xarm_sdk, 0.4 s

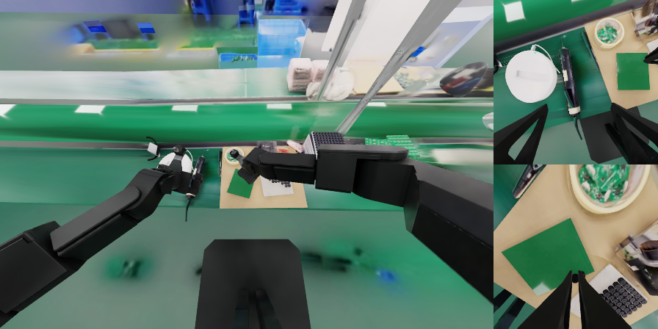R 504 14 36, 13 7 -99, 76 -65 5, 9. L 454 239 126, 47 -13 -87, -27 -96 0, 99. Base. Camera 216 27 632, 50 0 -87, 0 -100 0
right.set_servo_cartesian([503.5, 13.7, 36.2, 177.1, -8.0, 49.6])
right.set_gripper_position(77)
left.set_servo_cartesian([453.6, 238.5, 126.3, 179.8, -29.5, -15.4])
left.set_gripper_position(842)
base.move(0.0, 0.0, 0.0)

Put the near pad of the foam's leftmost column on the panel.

right.set_servo_cartesian([505.0, 16.4, 38.8, 177.6, -8.3, 49.1])
right.set_gripper_position(69)
left.set_servo_cartesian([453.7, 238.5, 126.3, 179.8, -29.5, -15.4])
left.set_gripper_position(850)
